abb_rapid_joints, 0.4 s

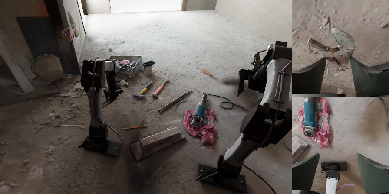R joints -12 86 111 -88 -5 -10, 273 -359 318, 46 0 -89, -2 -100 -1, 87. L joints 12 110 82 -63 0 49, 311 402 72, -3 -1 -100, -60 -80 3, 56. Camera -381 -52 790, 72 21 -66, 27 -96 0
T_ROB_R: MoveAbsJ [-12.1,86.0,110.5,-87.8,-5.3,-9.8], vmax, fine, tool0;
T_ROB_R: g_MoveTo 87.0;
T_ROB_L: MoveAbsJ [11.9,110.0,81.6,-63.4,0.3,48.8], vmax, fine, tool0;
T_ROB_L: g_MoveTo 56.5;

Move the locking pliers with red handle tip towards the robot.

T_ROB_L: MoveAbsJ [0.9,112.0,89.1,-67.7,0.6,29.1], vmax, fine, tool0;
T_ROB_L: g_MoveTo 15.8;
